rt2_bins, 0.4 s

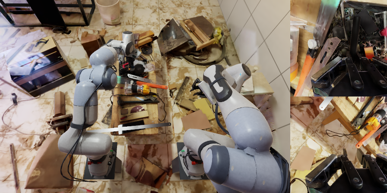R 339 -295 251, 17 44 -88, 65 62 44, 30. L 679 130 32, -23 -2 -97, 93 28 -22, 16. Camera -164 11 1118, 48 0 -88, 0 -100 0

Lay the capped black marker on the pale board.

0 128 128 128 128 128 128 168 128 128 128 128 128 128 255
